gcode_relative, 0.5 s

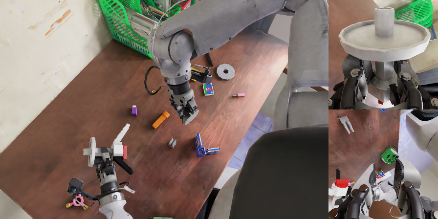R 239 -248 254, -37 38 -85, -81 31 49, 27. L 474 -69 148, 62 -77 -15, -28 -39 88, 28. Camera 229 -14 903, 12 -34 -93, -94 -34 0

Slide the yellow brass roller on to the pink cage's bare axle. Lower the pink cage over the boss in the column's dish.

T1 G91 G1 X0.0 Y0.0 Z0.0 A0.0 B0.0 C0.0 S26.5
T2 G91 G1 X18.1 Y-9.5 Z-0.4 A10.6 B-16.0 C6.4 S0.0
